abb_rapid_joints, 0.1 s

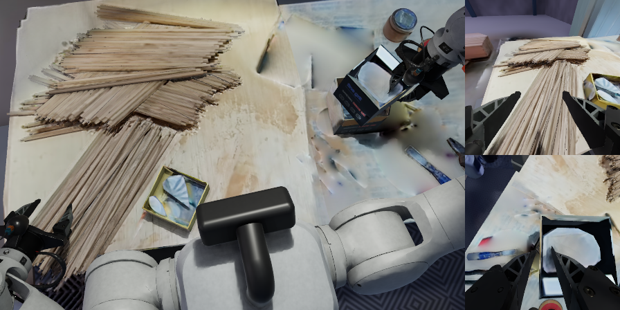R joints -108 29 82 -85 32 -38 69, 334 -445 224, -6 24 -97, 90 43 5, 33. L joints 124 -80 -154 -121 2 29 -81, 250 413 164, 76 -28 -59, -34 -94 0, 82. Camera -2 29 1095, 29 -6 -95, -21 -98 0
T_ROB_R: MoveAbsJ [-108.3,28.9,82.5,-85.4,32.0,-37.6,68.5], vmax, fine, tool0;
T_ROB_R: g_MoveTo 32.8;
T_ROB_L: MoveAbsJ [124.1,-80.5,-153.6,-120.6,1.7,29.5,-81.4], vmax, fine, tool0;
T_ROB_L: g_MoveTo 82.2;

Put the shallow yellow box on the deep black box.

T_ROB_R: MoveAbsJ [-108.6,29.0,82.5,-85.1,32.4,-37.5,68.8], vmax, fine, tool0;
T_ROB_R: g_MoveTo 34.1;
